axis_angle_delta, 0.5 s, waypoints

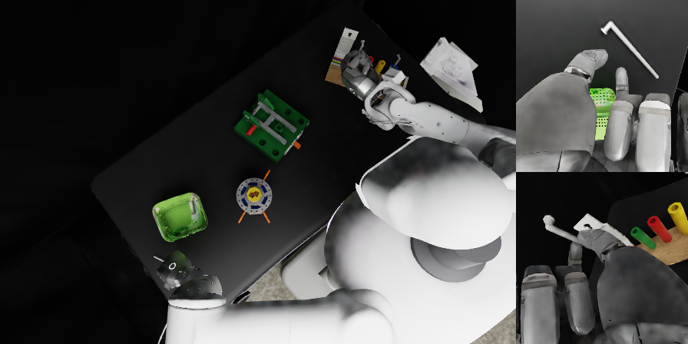R 497 -300 254, 69 -72 -8, -72 -69 -1, 3, tips -37 -90 190, -36 -99 190, -22 -78 94, -2 -80 88, 17 -86 79. L 306 498 52, -10 18 -98, 87 49 0, 21, tips -50 81 189, -49 111 190, -27 82 91, -7 83 86, 12 89 76. Camera 222 258 1208, 16 -11 -98, -59 -81 -1

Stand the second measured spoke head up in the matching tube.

right position: 3.6 -4.9 0.1; rotation: -0.10 0.02 0.99 16.2; gripper: 0.0
left position: 0.0 0.0 0.0; gripper: 2.3; thumb: 0.0 0.0 0.0; index: 0.0 -0.1 0.0
